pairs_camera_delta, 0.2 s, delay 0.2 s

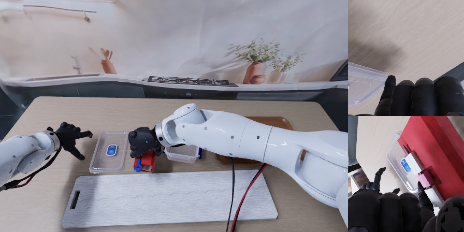R -104 115 692, 4 49 87, 100 3 -6, 66, tips -21 -114 209, -17 -196 199, -10 -146 111, 0 -145 100, 18 -139 91. L -402 128 794, 26 64 72, 2 -75 66, 86, tips -21 91 211, -12 200 208, -2 137 116, 12 137 103, 26 136 94. Camera 698, 0 -69 -72

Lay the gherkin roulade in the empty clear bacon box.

R: position x=+54 y=-29 z=+27 rotation rx=-0.1 ry=+1.9 rz=+1.8 grip=-14 thumb thumb_x=+0 thumb_y=+0 thumb_z=+0 index index_x=+0 index_y=+0 index_z=+0 | L: grip=+2 thumb thumb_x=+1 thumb_y=+1 thumb_z=+0 index index_x=+1 index_y=-1 index_z=+0 little little_x=+0 little_y=+0 little_z=+0
